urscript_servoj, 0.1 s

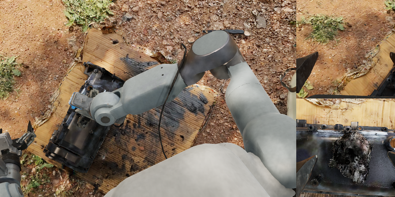R joints -9 80 -74 85 96 -29 43, 383 159 151, 29 31 -90, 71 -70 -1, 100. L joints 96 -59 -47 -103 -27 21 18, 408 387 234, 79 -15 -60, -16 -99 4, 101. Camera 124 9 1341, 16 -7 -98, -41 -91 0
servoj([-0.1542, 1.3973, -1.2896, 1.4775, 1.6672, -0.5010, 0.7586]) # right
rq_move(4) # right
servoj([1.6720, -1.0352, -0.8142, -1.7923, -0.4677, 0.3735, 0.3167]) # left
rq_move(0) # left

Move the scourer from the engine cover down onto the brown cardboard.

servoj([-0.1601, 1.4079, -1.2981, 1.4483, 1.6546, -0.4931, 0.7412]) # right
rq_move(0) # right
